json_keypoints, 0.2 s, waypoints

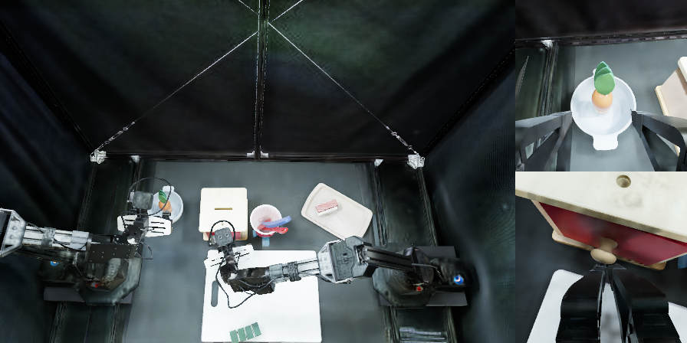R 88 101 41, 67 21 -71, 32 -95 3, 0. L 163 318 135, 71 -5 -70, -7 -100 0, 63. Camera -218 20 1235, 43 -2 -90, 1 -100 2
{"right": {"points": [8.0, 76.5, 126.3, 85.0, 110.7, 40.3, 91.4, 91.7, 40.8]}, "left": {"points": [77.7, 324.2, 219.1, 159.7, 276.8, 134.5, 165.9, 359.7, 134.9]}}

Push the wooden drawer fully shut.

{"right": {"points": [13.5, 76.8, 140.4, 90.8, 112.8, 55.3, 97.3, 93.9, 55.5]}, "left": {"points": [77.7, 324.3, 219.2, 159.7, 276.9, 134.5, 165.9, 359.9, 134.9]}}
